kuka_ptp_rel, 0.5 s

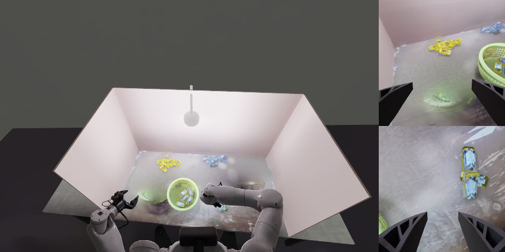R joints -15 -53 -15 -107 156 -27 -77, 358 -105 105, 16 -14 -98, -64 -77 1, 41. L joints 103 -73 -140 -113 14 35 -81, 366 411 229, 76 -31 -56, -39 -92 -3, 90. Camera -52 13 1322, 68 2 -73, 1 -100 -2

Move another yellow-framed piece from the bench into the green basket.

R: PTP_REL {A1 1.75, A2 4.84, A3 -7.47, A4 -3.43, A5 -2.28, A6 -0.77, A7 5.44}
R: GRIP(41.3)
